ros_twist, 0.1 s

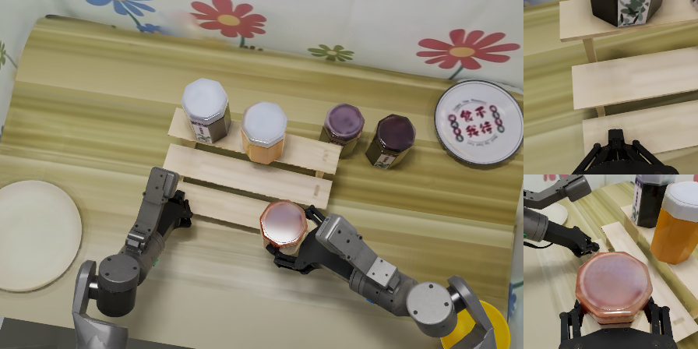R 321 40 175, 38 81 -44, 90 -43 0, 70. L 377 242 53, 73 -13 -67, -18 -98 0, 0. Camera 169 56 1042, 26 4 -96, 16 -99 0

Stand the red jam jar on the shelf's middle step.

right_twist: {linear: {x: 0.221, y: -0.047, z: -0.001}, angular: {x: -0.03, y: 0.03, z: -0.67}}
right_gripper: {position: 0.056}
left_twist: {linear: {x: 0.000, y: 0.000, z: 0.000}, angular: {x: 0.00, y: 0.00, z: 0.00}}
left_gripper: {position: 0.000}
